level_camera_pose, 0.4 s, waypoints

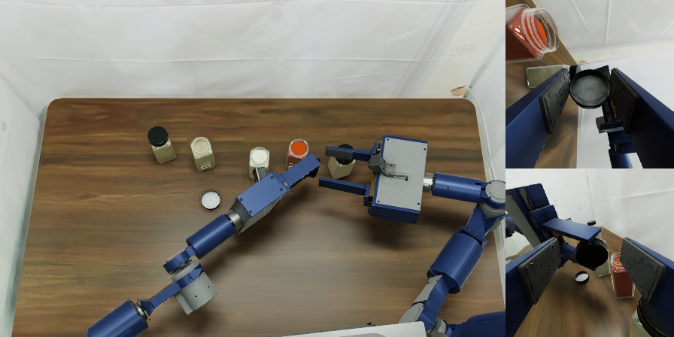R 144 1053 355, -97 13 21, 24 20 95, 61. L 104 1068 361, 78 14 62, 18 -98 0, 40. Camera 1205, 0 95 32, 100 0 0
R536763339403513521524520595061 L526767340578514562518402500040

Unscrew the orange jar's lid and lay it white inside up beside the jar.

R539763339409531528537528588061 L527776338569537562556418486000
